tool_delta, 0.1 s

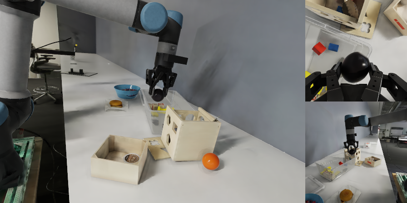R 39 193 704, -10 99 -6, -84 -12 -52, 53. Camera 367, 3 31 95, 100 -8 0

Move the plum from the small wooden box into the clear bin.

R473440527500500495460
